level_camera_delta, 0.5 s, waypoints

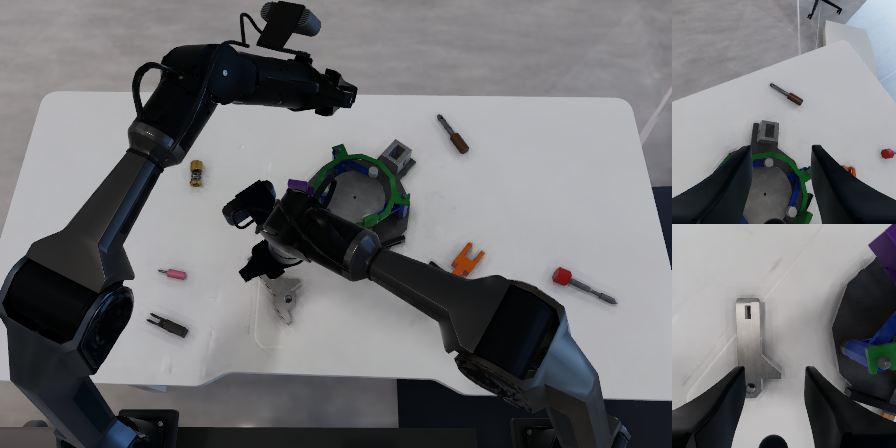R -90 744 276, -17 97 20, 79 1 61, 38. L -9 566 442, 61 67 42, 76 -35 -55, 39. Camera 852, -1 92 40, 100 1 0

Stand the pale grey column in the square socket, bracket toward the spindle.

R470534486500497498501 L502492503504500499499
